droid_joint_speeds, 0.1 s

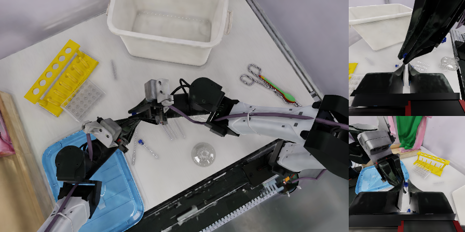R joints 34 92 37 54 -34 0, 307 13 177, 38 92 -1, 92 -38 -1, 11. L joints -29 94 31 55 39 4, 303 17 129, 37 -92 -10, -93 -37 3, 10. Camera 141 -27 741, 19 -9 -98, -47 -88 -1

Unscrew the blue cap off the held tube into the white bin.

[-0.23, 0.31, 0.43, -0.16, -0.93, -0.05, 1.00, 0.23, 0.33, 0.44, -0.35, 0.90, 0.28, 1.00]
